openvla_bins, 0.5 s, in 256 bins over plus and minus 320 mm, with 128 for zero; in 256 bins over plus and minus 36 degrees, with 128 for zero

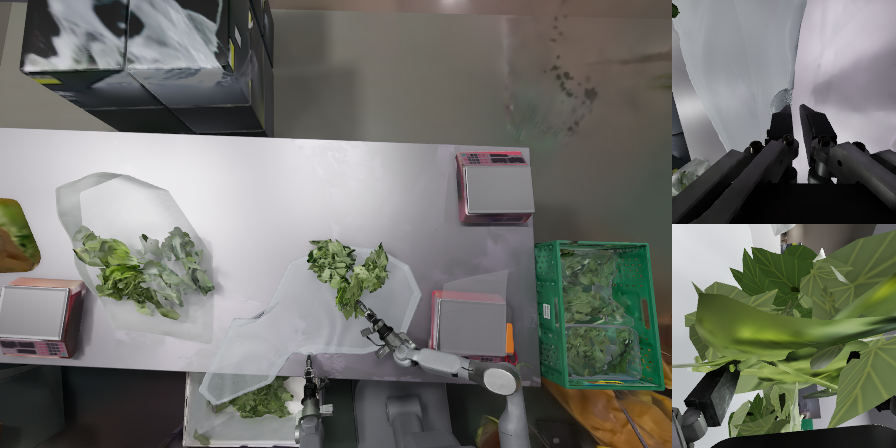R 85 319 1329, -67 -73 18, -7 -18 -98, 87. L -117 578 1374, -8 -64 76, 8 76 65, 10. Camera 1458, 0 -13 -99

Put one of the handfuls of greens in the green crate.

134 126 118 130 121 131 235 128 128 128 128 128 128 0
